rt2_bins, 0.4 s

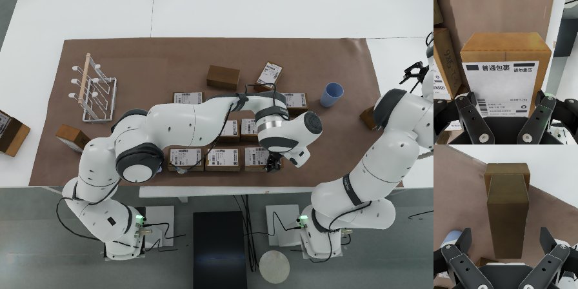R 467 -768 166, -15 31 -94, -90 -44 -1, 88. L 205 -169 111, 2 26 -96, -100 3 -1, 79. Camera -140 10 1135, 37 1 -93, -1 -100 -1

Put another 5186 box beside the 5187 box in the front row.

0 128 128 127 128 128 128 0 128 129 128 129 129 128 142
